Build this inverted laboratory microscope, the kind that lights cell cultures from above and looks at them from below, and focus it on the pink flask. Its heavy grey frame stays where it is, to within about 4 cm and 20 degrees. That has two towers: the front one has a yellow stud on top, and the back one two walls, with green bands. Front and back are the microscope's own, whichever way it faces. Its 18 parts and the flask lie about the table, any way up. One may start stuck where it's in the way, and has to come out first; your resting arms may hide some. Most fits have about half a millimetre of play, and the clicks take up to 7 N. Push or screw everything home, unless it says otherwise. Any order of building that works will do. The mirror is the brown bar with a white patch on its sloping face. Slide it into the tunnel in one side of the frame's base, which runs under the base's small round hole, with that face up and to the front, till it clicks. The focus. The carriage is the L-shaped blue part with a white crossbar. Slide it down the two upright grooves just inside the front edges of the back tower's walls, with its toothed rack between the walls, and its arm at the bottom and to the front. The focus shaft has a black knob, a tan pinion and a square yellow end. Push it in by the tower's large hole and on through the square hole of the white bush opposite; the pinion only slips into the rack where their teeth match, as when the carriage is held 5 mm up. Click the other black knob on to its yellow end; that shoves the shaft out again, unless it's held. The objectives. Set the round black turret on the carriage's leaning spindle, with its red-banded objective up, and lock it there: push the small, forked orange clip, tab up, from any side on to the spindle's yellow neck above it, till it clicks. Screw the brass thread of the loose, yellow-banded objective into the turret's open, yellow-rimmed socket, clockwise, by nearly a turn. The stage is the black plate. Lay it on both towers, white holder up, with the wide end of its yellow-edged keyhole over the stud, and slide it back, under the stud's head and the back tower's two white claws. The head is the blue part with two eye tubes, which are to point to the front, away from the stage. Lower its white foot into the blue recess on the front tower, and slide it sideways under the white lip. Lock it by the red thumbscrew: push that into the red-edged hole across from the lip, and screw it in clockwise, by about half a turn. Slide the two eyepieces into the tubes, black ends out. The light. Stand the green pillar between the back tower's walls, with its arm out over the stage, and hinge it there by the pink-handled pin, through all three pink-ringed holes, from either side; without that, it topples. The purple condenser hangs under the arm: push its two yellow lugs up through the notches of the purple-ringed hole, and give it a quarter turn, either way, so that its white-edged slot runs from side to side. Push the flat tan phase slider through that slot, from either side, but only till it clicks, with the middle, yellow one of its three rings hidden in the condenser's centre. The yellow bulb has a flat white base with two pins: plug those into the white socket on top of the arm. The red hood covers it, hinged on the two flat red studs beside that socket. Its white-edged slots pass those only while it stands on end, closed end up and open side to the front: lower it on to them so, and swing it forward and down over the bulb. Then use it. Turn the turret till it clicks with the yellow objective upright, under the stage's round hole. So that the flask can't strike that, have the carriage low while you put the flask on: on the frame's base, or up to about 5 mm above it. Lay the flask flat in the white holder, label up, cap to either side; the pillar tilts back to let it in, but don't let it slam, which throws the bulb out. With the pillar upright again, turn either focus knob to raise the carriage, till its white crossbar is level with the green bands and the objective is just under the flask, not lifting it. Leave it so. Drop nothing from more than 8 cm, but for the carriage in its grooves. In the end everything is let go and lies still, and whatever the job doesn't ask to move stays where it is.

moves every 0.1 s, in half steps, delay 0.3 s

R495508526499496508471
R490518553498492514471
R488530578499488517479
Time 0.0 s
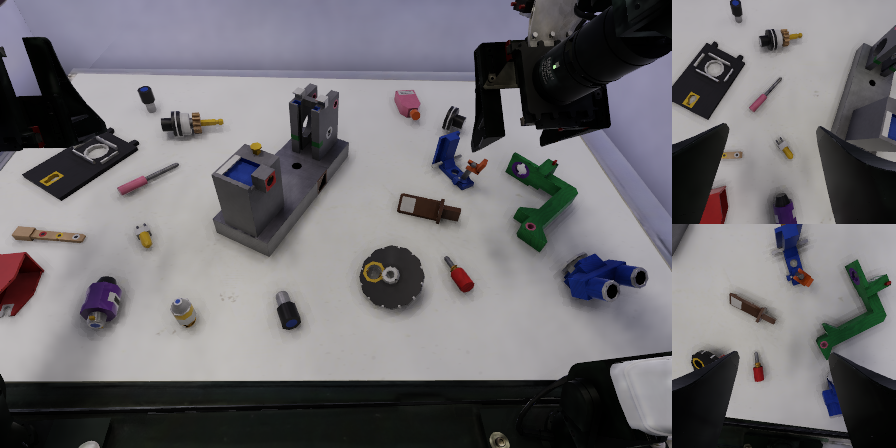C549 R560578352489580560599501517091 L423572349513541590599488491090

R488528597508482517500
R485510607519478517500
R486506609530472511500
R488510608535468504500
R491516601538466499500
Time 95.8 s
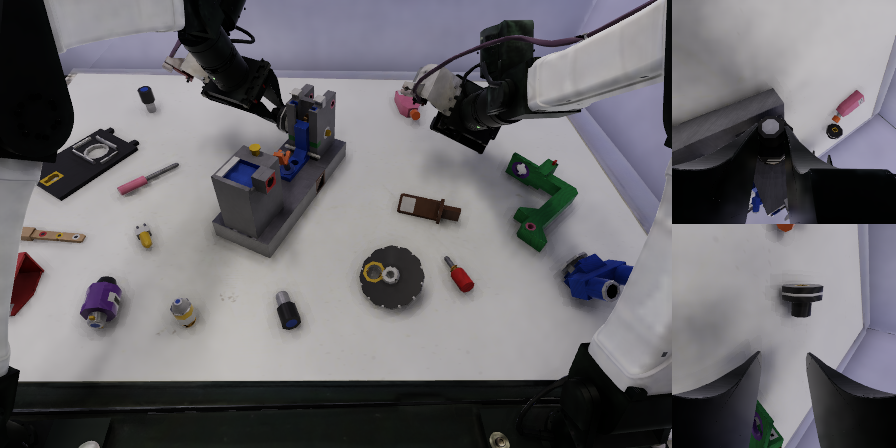C549 R567609400492567574538433564044 L478603399523588542540452578024

R494486534513490501500
R494486534512492503500
R493484532510492502500
R492482529510494502500
R493478525509494504500
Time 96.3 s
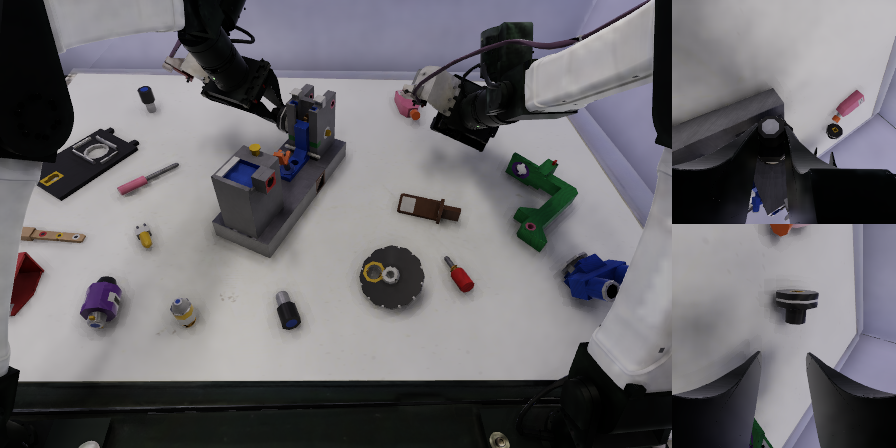C549 R568610403492566575535431564044 L478603399523588542540452578024

R494478524509494504500
R492480523509494504500
R493480521509494504500
R494484519509496504500
R496488514507496503500
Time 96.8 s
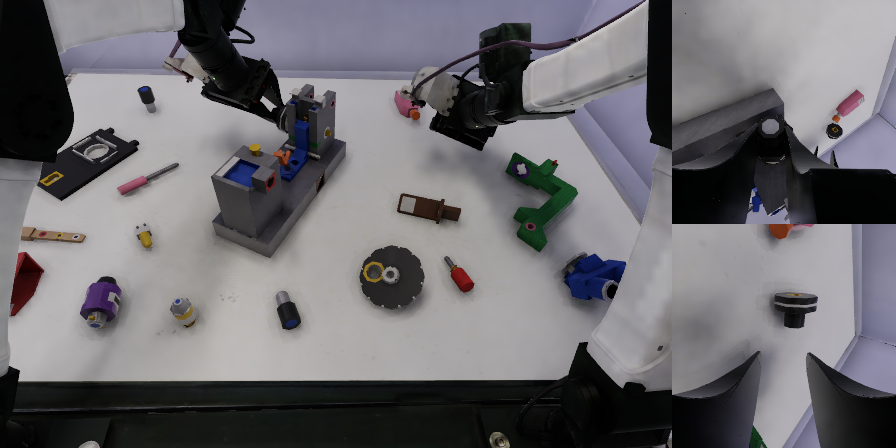C549 R568610404491565575534431564044 L478603399523588542540452578024

R497496507
hold
hold
hold
hold
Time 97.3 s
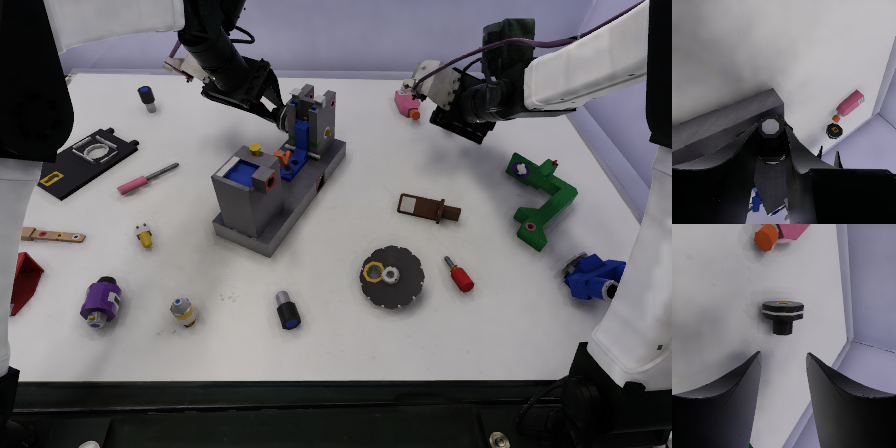C549 R567607406488562578534429562044 L478603399523588542540452578024

hold
R501506503
R501510507
R502512512497502501500
R503512514
R504508515
R504506511
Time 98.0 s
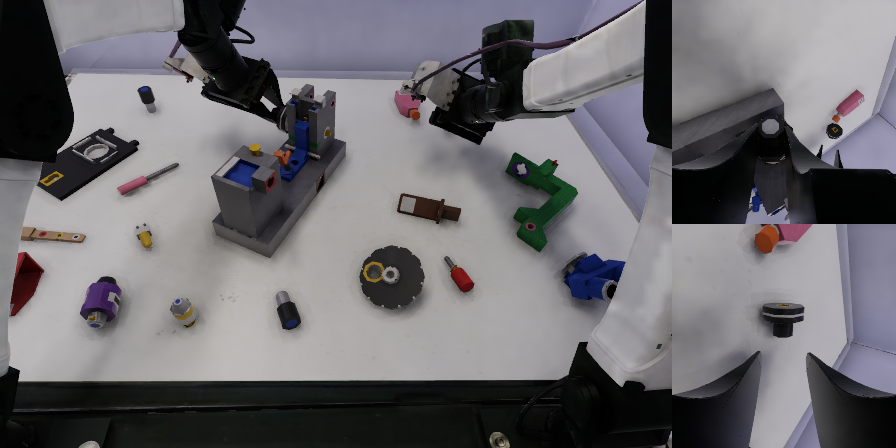C549 R567608407488562578534429562044 L478603399523588542540452578024

R504506511
R502506512
R500508515
R500508515
R500510515501504503500
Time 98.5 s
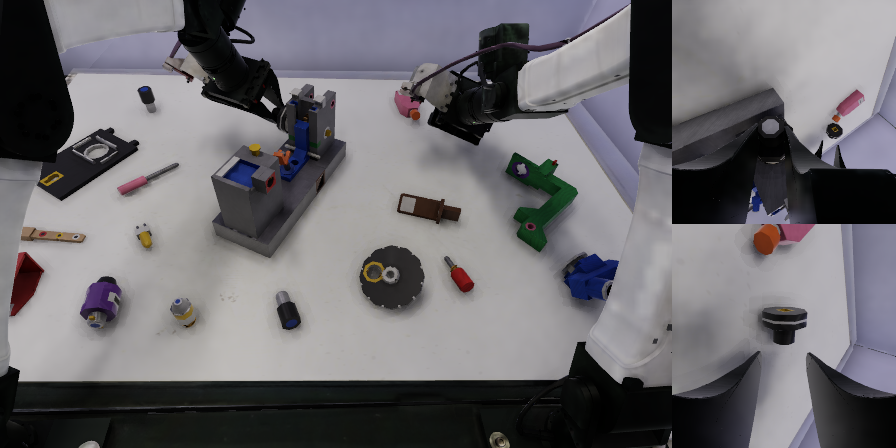C549 R567611410488563577534429562044 L478603399524588542540452578024

R499506513
R499506513
R498504514
R500506515
R499506513
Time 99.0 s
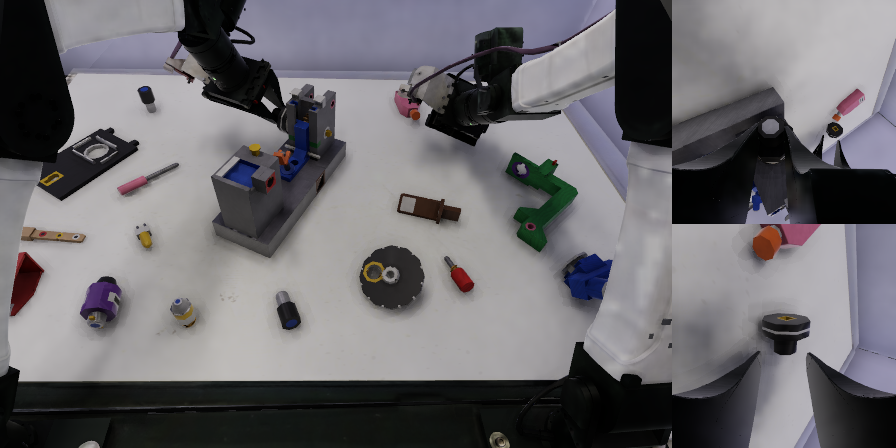C549 R567613412488563577534430562044 L478603399524588542540452578024

R500508511
R497508512
R498504510
R499500506
hold
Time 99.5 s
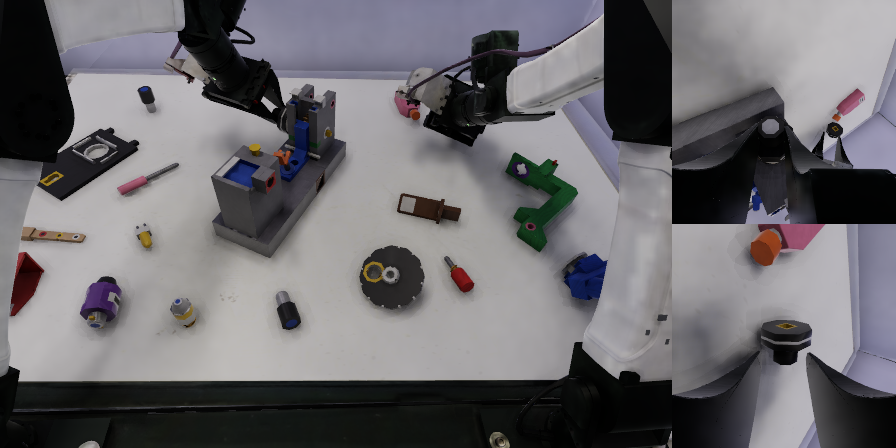C549 R567615414488562577534429562044 L478603399524588542540452578024

R499496502
R499496502
R499496502
R499496502
hold
R500498500500502500460
R500498500501500498460
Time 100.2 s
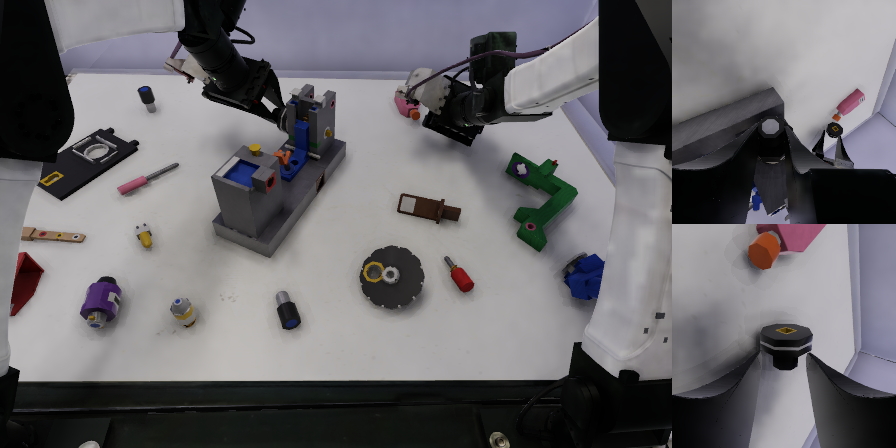C549 R567616415488562577535430562044 L478603399524588542540452578024

R501500498501500498469
R501500498499500497477
R501500498501500498477
R501500498500500500477
hold
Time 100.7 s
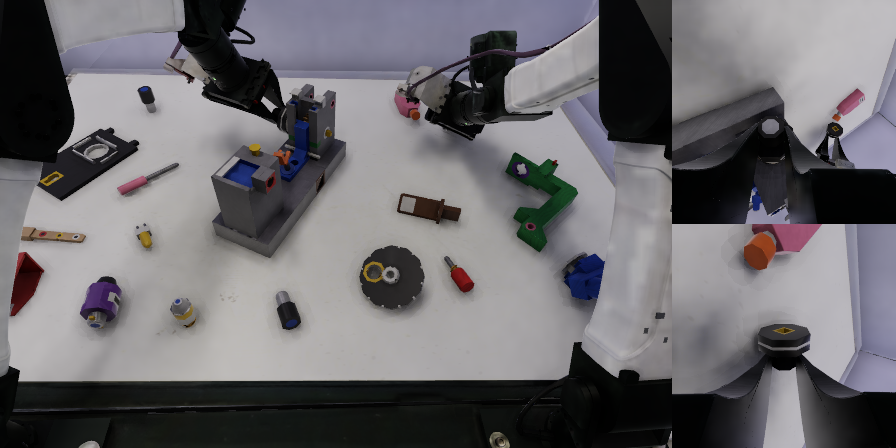C549 R567615415489562578536430561024 L478603399524588542540452578024

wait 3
R498488499
R498474499
R488452488
R475430478497500503490
R456422459495500507490
R441416446496500509490
R431424438497500512490
R431452422491502511490
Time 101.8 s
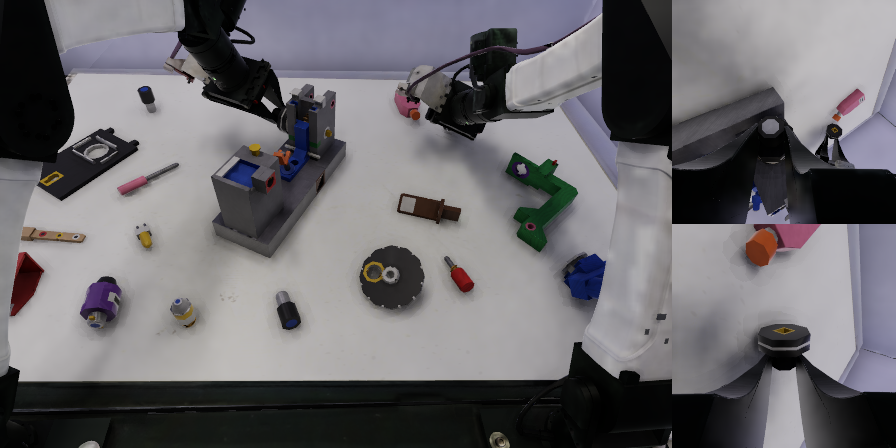C549 R566613413489564576536431563024 L478603399524588542540452578024

R438484410484504511490
R442500407481504509490
R441504409481504509490
R438500417482502507490
R435498419483502508490
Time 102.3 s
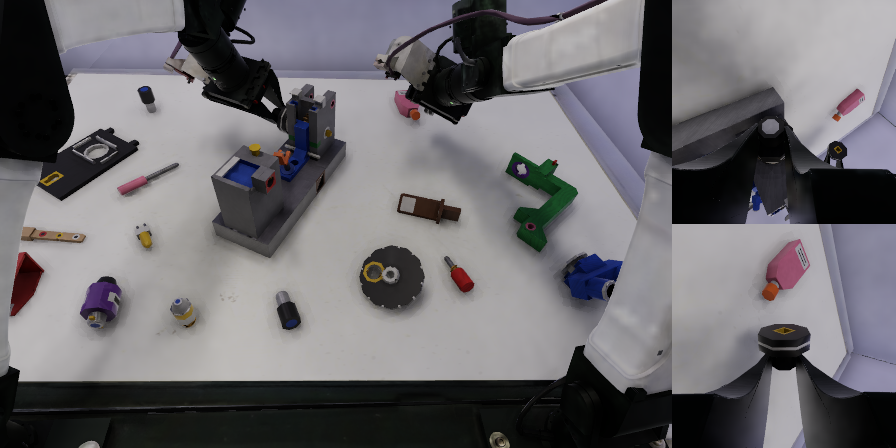C549 R551601404483562576539434564024 L478603399524588542540452578024

R433502423482500505490
R433510423481500505490
R434514426480500502490
R435514428478500501490
R441510435480500500490
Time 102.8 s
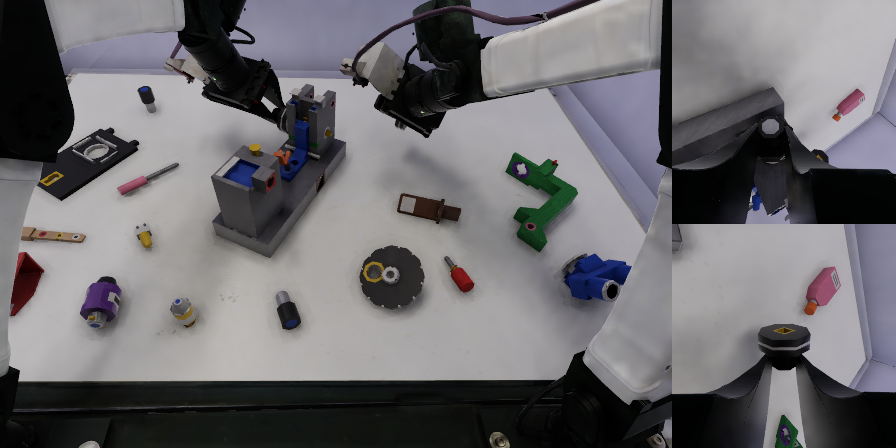C549 R537600393478566572540439569024 L478603399524588542540452578024

R451504446483500499490
R469494465489502500490
R476490474492502499490
R481492479492502499490
R479494478493502497490
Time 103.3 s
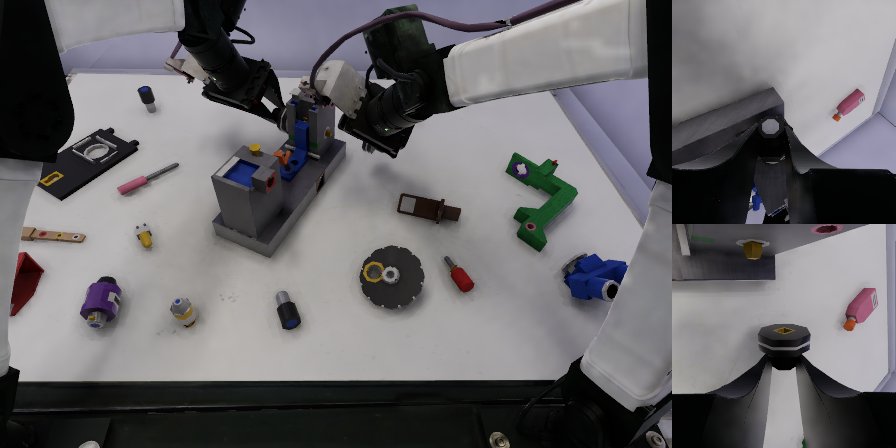C549 R523604382474573563538448576024 L478603399524588542540452578024

R478496480493500497490
R482498486493502497490
R487502494494502498490
R489504500495504496490
R494508499495502496490
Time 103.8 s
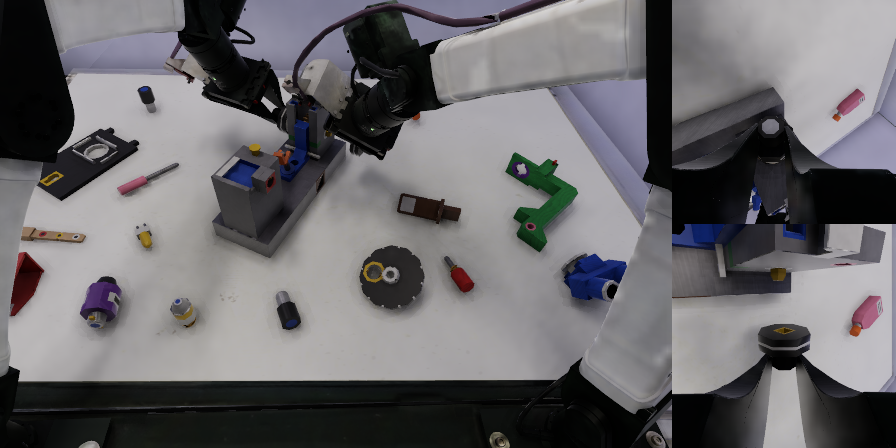C549 R517603379473574561537450578024 L478603399524588542540452578024

R493508497493502495490
R491506496495502496490
R493504497495502496490
R495504496495502496490
R501506494495502496490
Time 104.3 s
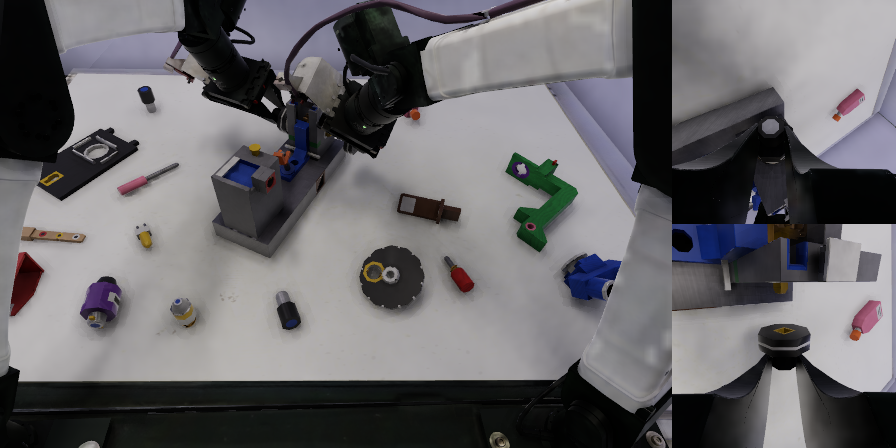C549 R515603380473574561538450578024 L478603399524588542540452578024

R504506495495502496490
R505506493495502496490
R503506493495502496490
R502506494
R502504496
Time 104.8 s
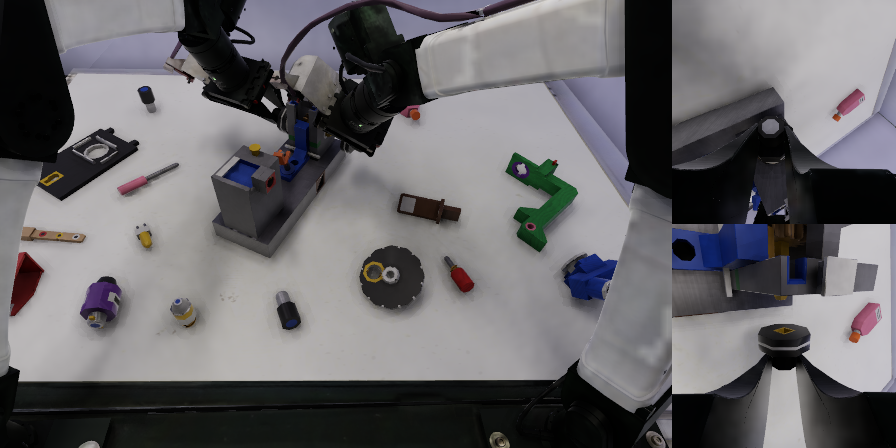C549 R514602381473575561538450578024 L478603399524588542540452578024

hold
hold
hold
hold
hold
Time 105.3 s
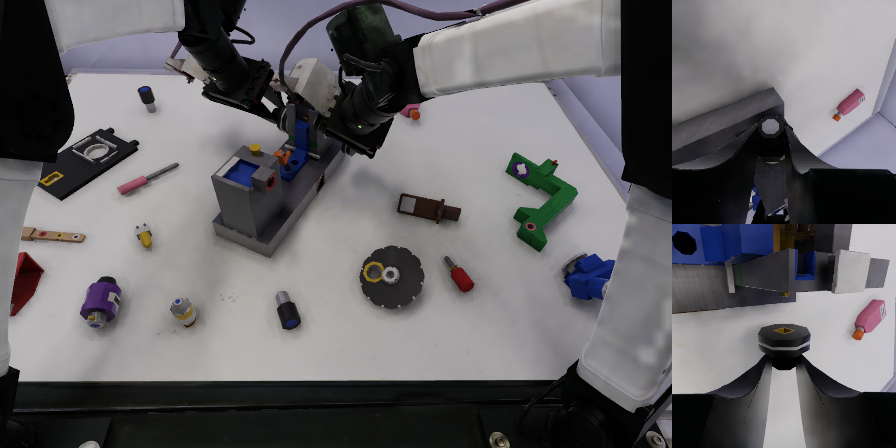C549 R515603380475576560538451578024 L478603399524588542540452578024

L505500498
L511500496501502498490
L512500497503502497490
L515500496506502496490
L515500496509502495490
L513500495511502494490
L513500495514502493490
L513498495514502493490
L513498495514502493490
L513498495514502493490
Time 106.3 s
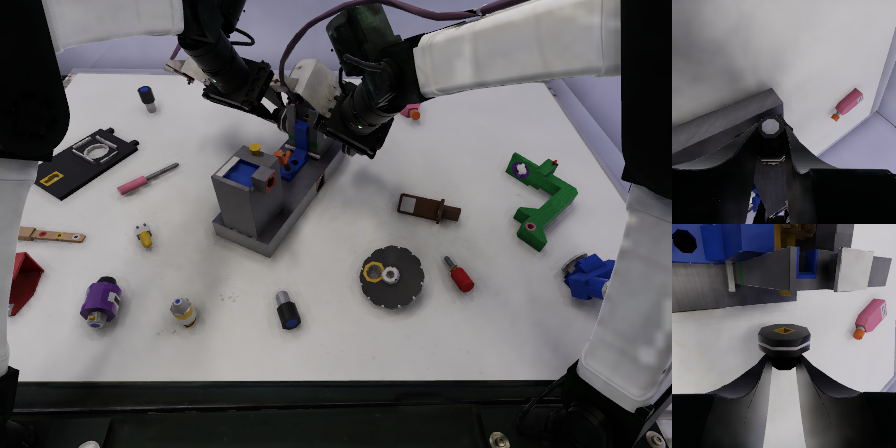C549 R515603380476576560538451578024 L478603399525586544540449577024

L511498494514502493490
L511498494514502493490
L511498494515502491490
L511498494515502491490
L500500500500500500490
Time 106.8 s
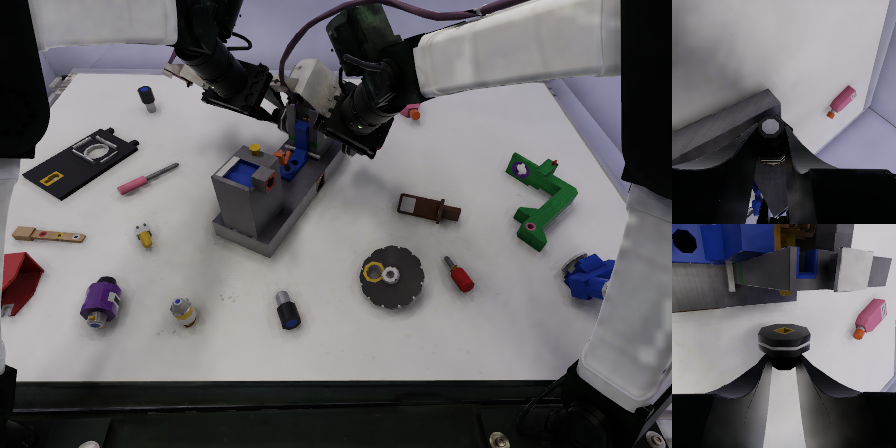C549 R515603380476576560538451578024 L478603399527582550538443573024

L500500500500500500490
hold
hold
hold
L500500500493500501490
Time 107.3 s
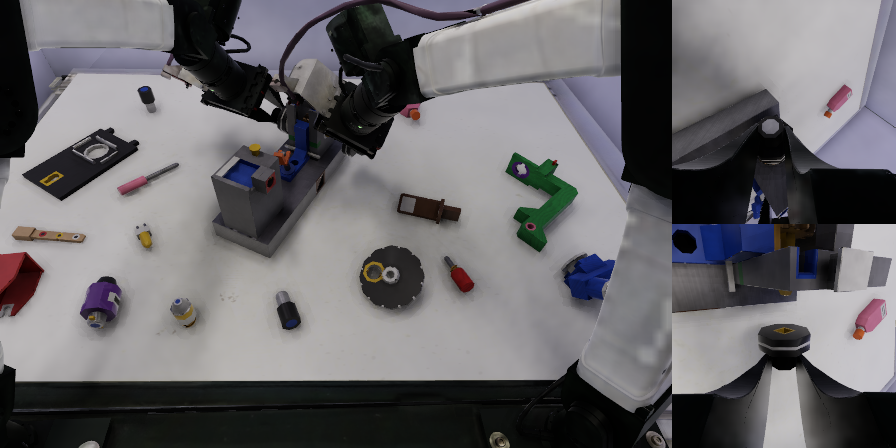C549 R515603380476576560538451578024 L478603399527581553537441572024

L500502500487500505490
L500502500476500509490
L500502500474500510490
L501504498471500511490
L499502497474500510490
L501502498482500507490
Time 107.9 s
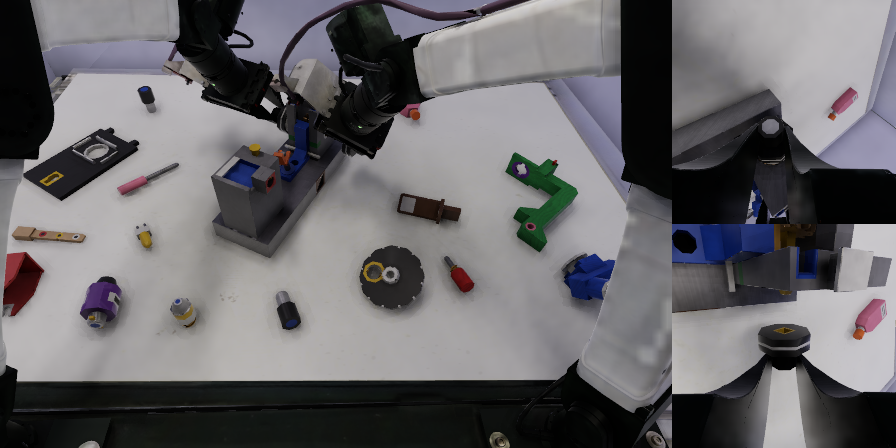C549 R515603380476576560538451578024 L478603400523586545540449576024

L501502498488500503490
L503502497
L505500498
L510500498501502498490
L512500497
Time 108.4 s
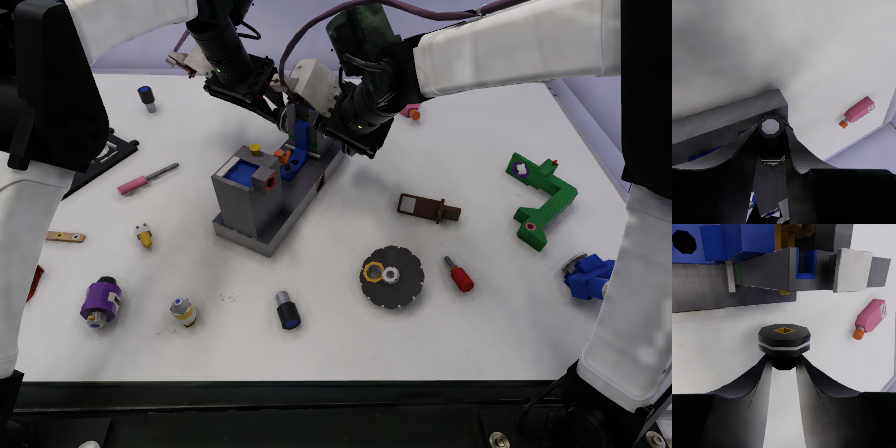C549 R515603380476576560538451578024 L478603399519592534542461582024

L513502495503502497490
L513502495506502496490
L513502495509502495490
L513500495509502495490
L513500495509502495490
L511500494507500494490
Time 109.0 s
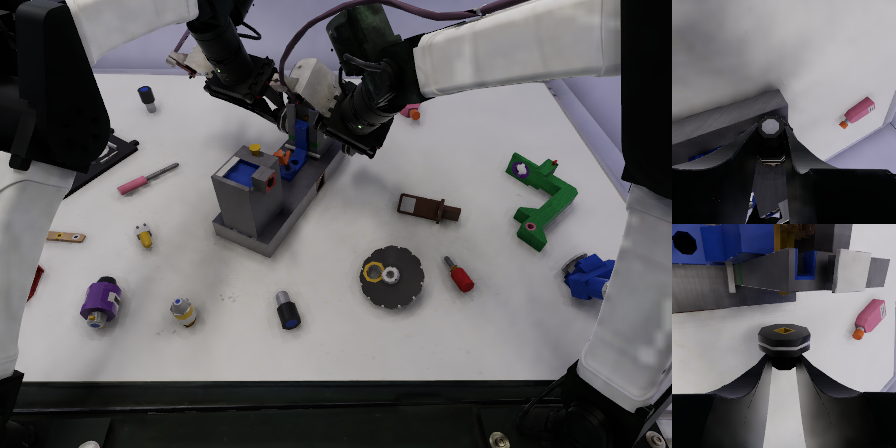C549 R515603380475576560538451578024 L478604399519592535542460582024

L511500494507500494490
L511500494507500494490
L511500494507502494490
L513500495507502494490
L511500494506502496490
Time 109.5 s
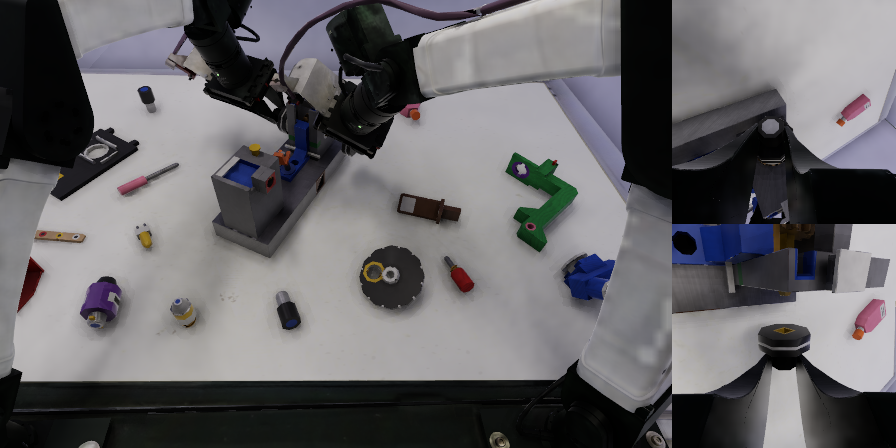C549 R515603380475576560538451578024 L478603399520590539541456580024

L511500494504502495490
L511500494
L511500494
L511500494
L511500494
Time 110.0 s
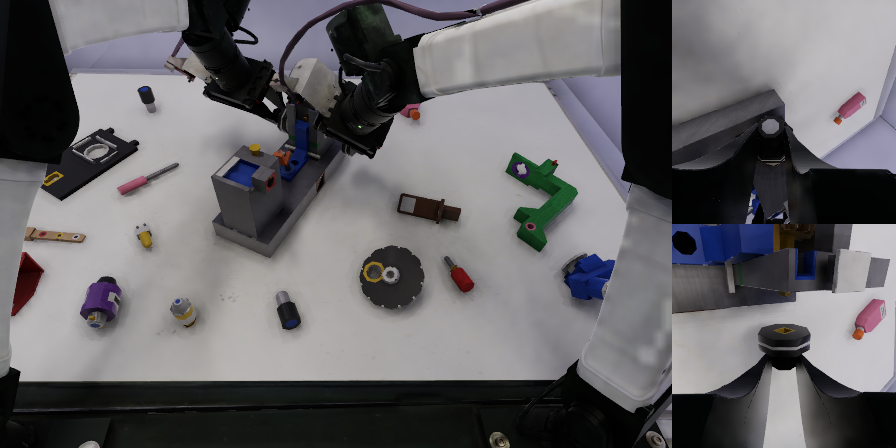C549 R515603380475576560538451578024 L478603399522588542540452578024

L511500494
L511500494
L511500494
L511500494
L509500495498502499490
L506498496496504500490
L504498495493504501490
L504498495490504502490
L504498495488504503490
L507498494488504502490
L507498494491504501490
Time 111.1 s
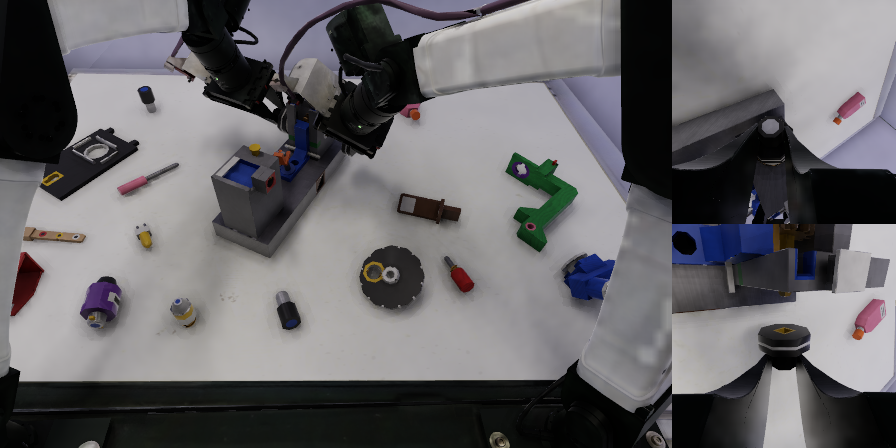C549 R515603380475576560538451578024 L478603399521588542541453578024

L509498493494504498490
L509498493497504497490
L510498491498504495490
L510498491501504494490
L510500491502504494490
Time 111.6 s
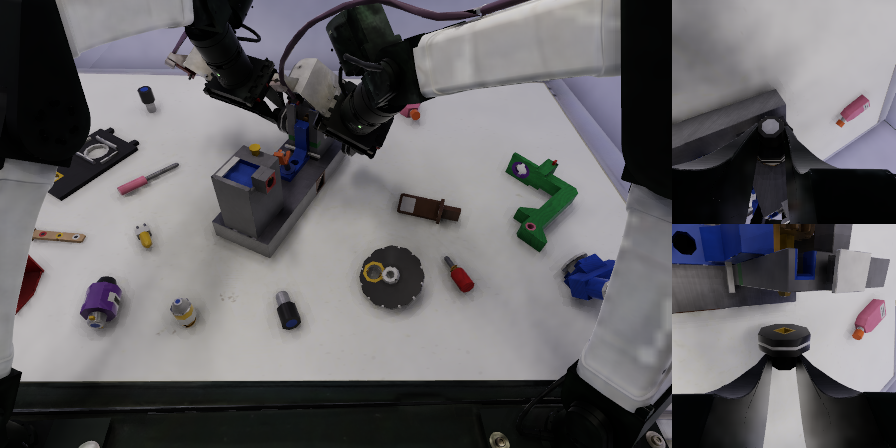C549 R515603380475576560538451578024 L478603399519590540541456580024

L512498492503504493490
L512496492503504493490
L512496492502504494490
L512498492502504494490
L512498492501506494490
L512496492500506496490
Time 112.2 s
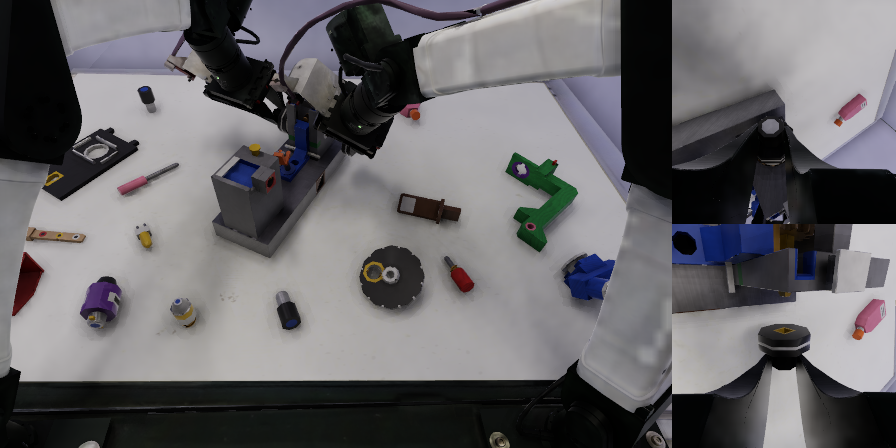C549 R515603380475576560538451578024 L478603399520588542540453579024

L512496492500506496490
L512498492500504496490
L512496492500504496490
L511496494498504495490
L512498492497504497490
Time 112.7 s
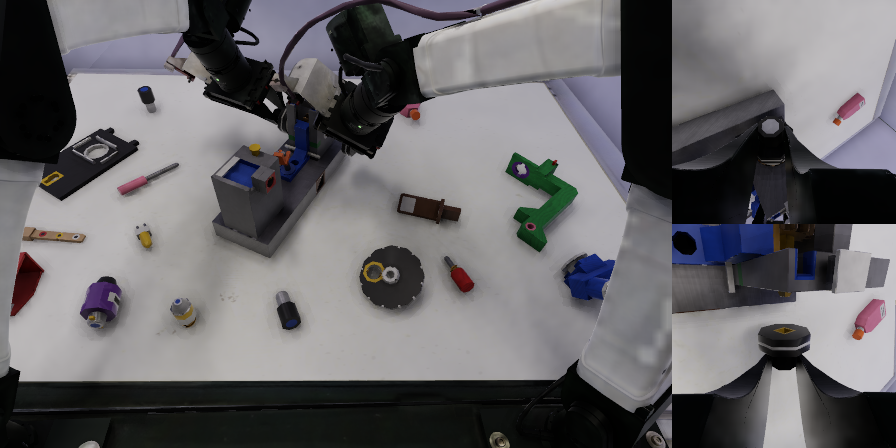C549 R515603380475576560538451578024 L478603399520588543540452578024

L512496492497504497490
L512496492500504496490
L509496493500504496490
L510498491502506494490
L510498491502506494490
L510498491503504493490
L509498493502504494490
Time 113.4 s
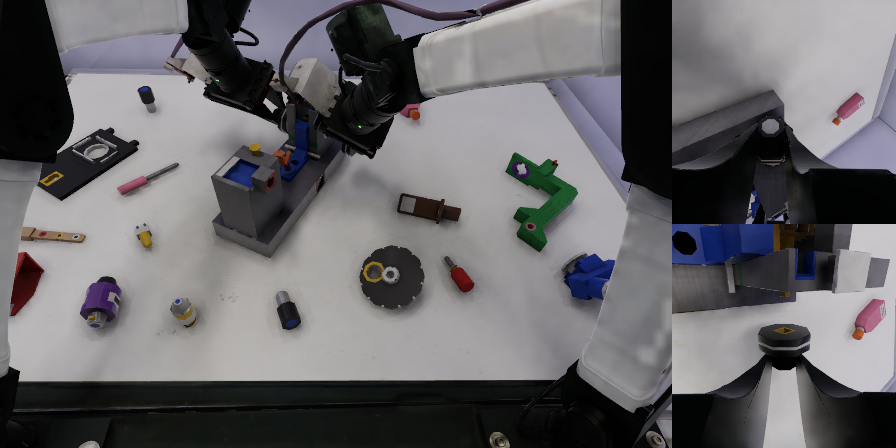C549 R515603380475576560538451578024 L478603399521587544540451578024

L510498491502504494490
L510498491502506494490
L510498491503506493490
L510498491503506493490
L510498491502506494490
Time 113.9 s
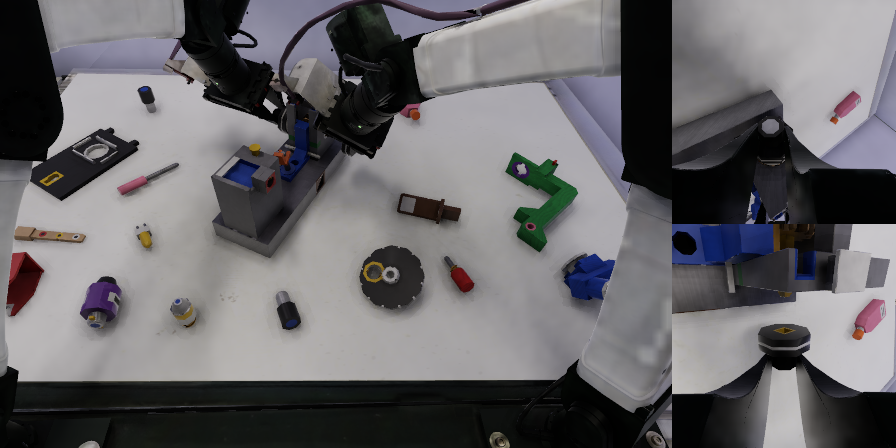C549 R515603380475576560538451578024 L478603399522585547539448576024

L510498491502506494490
L510498491502506494490
L510498491503506493490
L510498491503506493490
L510498491502506494490
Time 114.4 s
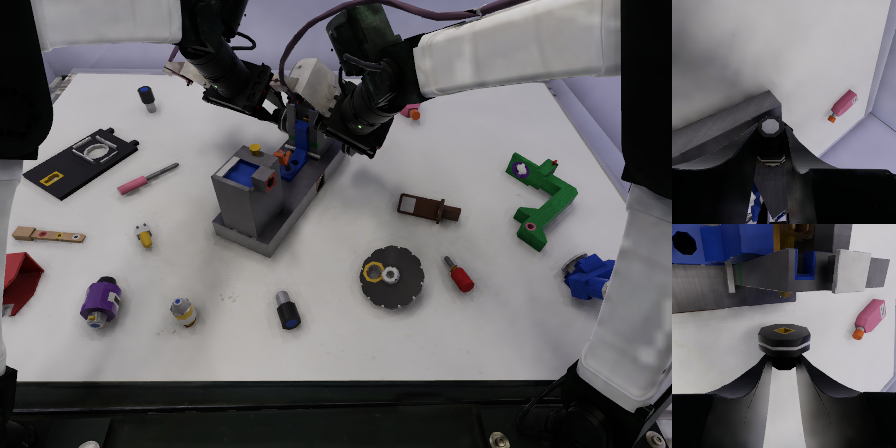C549 R515603380475576560538451578024 L478603399523584550538445574024

L510498491501506494490
L510498491500506496490
L510500491498506495490
L510500491498506495490
L510498491498506495490
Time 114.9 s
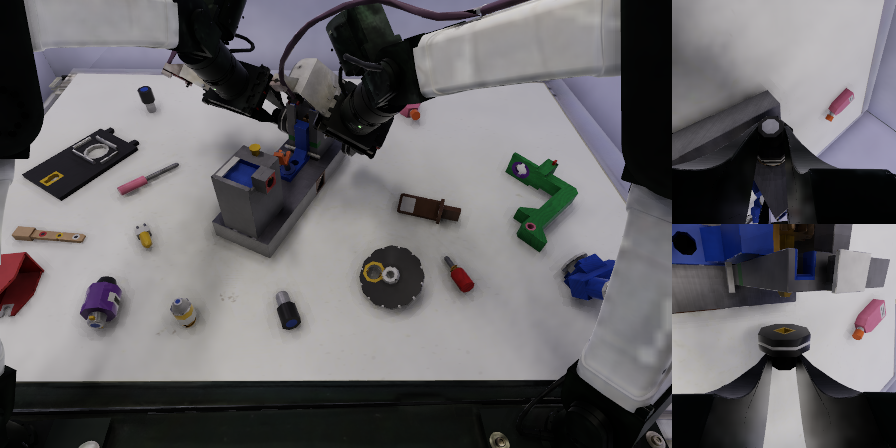C549 R515603380475576560538451578024 L478603399524582552537443573024

L510498491498506495490
L510500491498506495490
L510500491498506495490
L504500495497504497490
L499500497499502497490
L496500500498500499490
L493500501
L490502502496500500490
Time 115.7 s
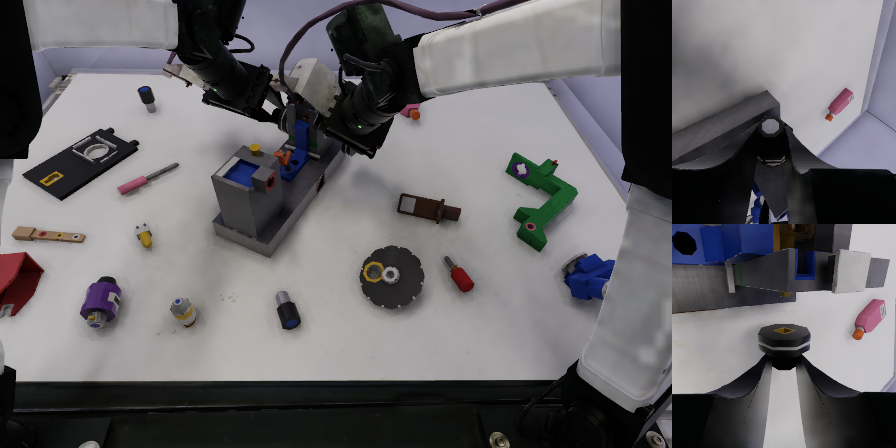C549 R515603380475576560538451578024 L478603399524582553537442573024

L488500503
L488502503490500502490
L489500504485500504490
L488502502476500509490
L488502502470500513490
L488504502468500514490
L488504502468498514490
L488502502470498513490
L488502502475498513490
L487502501483498510490
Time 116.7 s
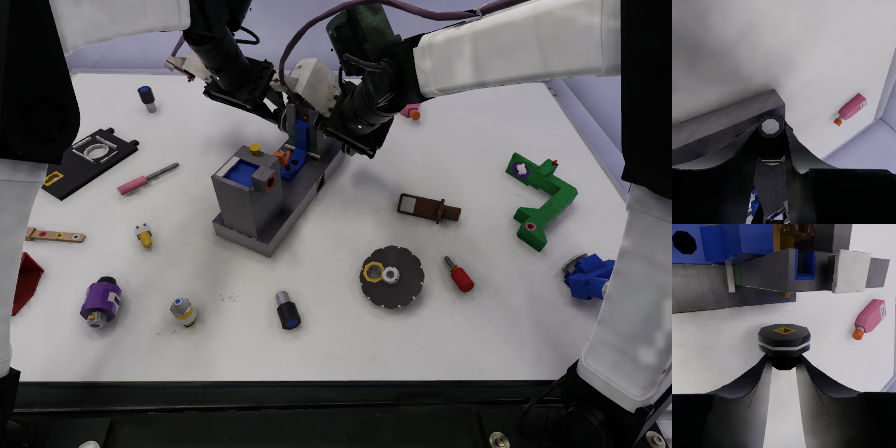C549 R515603380475576560538451578024 L478603399519589540541455580024

L487502501493498506490
L485502500
L484502502
L484502502
L487502501
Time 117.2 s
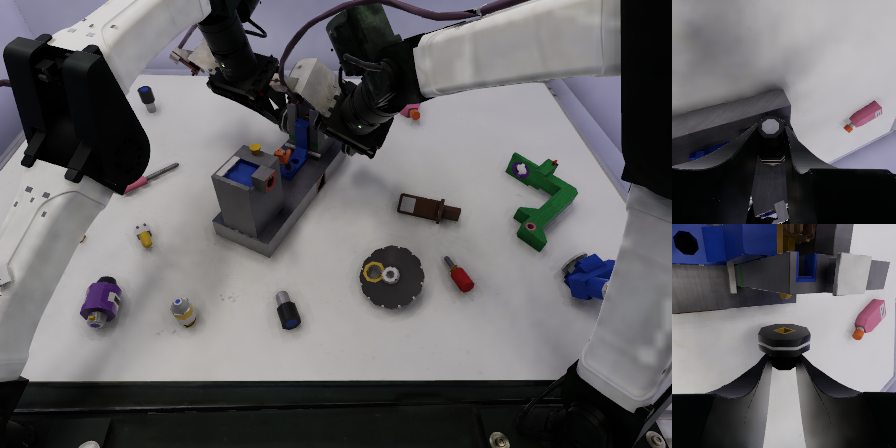C549 R515603380475576560538451578024 L479604399516594529543467584024

L487502501
L487502501
L487502501
L487502501
L487502501
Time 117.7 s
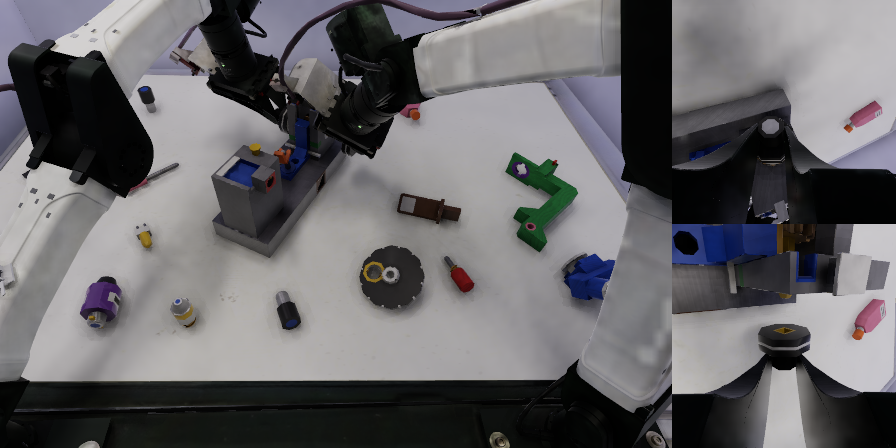C549 R515603380475576560538451578024 L479604399516594529543467584024

L487500501
L488500502
L488502502
L488502502
L491502501
L494502499
L494502499
L494502499
L494502499499498502514
L496502498499500502509
L496502498499500502509
L496508498
L495512496
